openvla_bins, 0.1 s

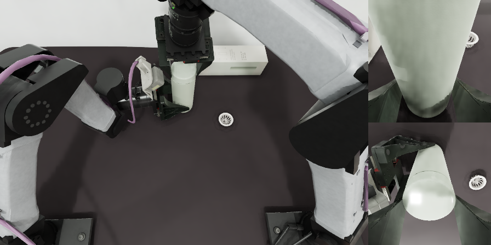R -1 -123 466, -5 11 99, 99 -9 6, 59. L -3 -70 587, 98 -15 10, 17 90 -40, 60. Camera 549, 2 -39 -92

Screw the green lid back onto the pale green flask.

128 128 128 128 128 128 51 128 128 128 128 128 128 56
